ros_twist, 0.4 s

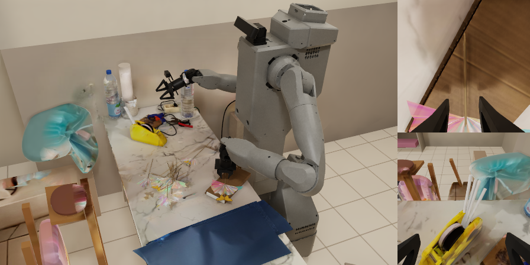R 450 -411 275, 93 -2 -37, -1 -100 0, 89. L 276 131 52, -6 -13 -99, -90 44 0, 31. Camera 896 1432 1300, -29 -77 -56, -94 35 0

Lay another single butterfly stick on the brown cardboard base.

right_twist: {linear: {x: 0.000, y: 0.000, z: 0.000}, angular: {x: 0.00, y: 0.00, z: 0.00}}
right_gripper: {position: 0.089}
left_twist: {linear: {x: 0.045, y: -0.205, z: 0.081}, angular: {x: -0.01, y: -0.01, z: -0.35}}
left_gripper: {position: 0.032}
